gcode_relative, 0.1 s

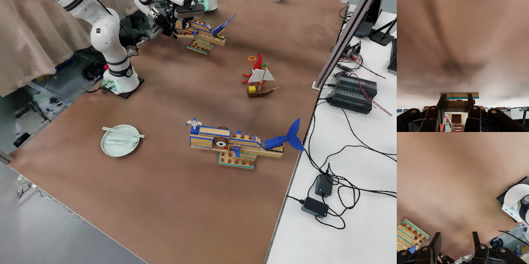R 283 -349 356, -30 11 -95, -61 -79 10, 48. L 8 16 34, 84 1 -54, 1 100 2, 32. Camera 838 -1160 901, -28 50 -82, 88 48 -1

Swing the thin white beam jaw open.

T1 G91 G1 X0.0 Y0.0 Z0.0 A0.0 B0.0 C0.0 S48.0
T2 G91 G1 X0.0 Y0.0 Z0.0 A0.0 B0.0 C0.0 S0.3
